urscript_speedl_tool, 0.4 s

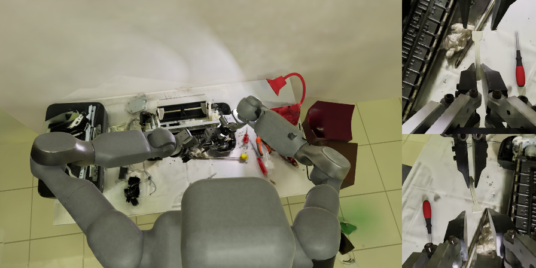R 21 1281 389, -60 74 -31, -46 0 89, 26. L -23 1289 365, 34 93 12, 49 -7 -87, 8. Camera 1423, 1 94 34, 100 -1 0

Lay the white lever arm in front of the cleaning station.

speedl(in_tool([0.002, 0.004, 0.023, 0.01, -0.01, 0.04]), a=5) # right
rq_move(179) # right
speedl(in_tool([0.000, 0.000, 0.000, 0.00, 0.00, 0.00]), a=5) # left
rq_move(255) # left
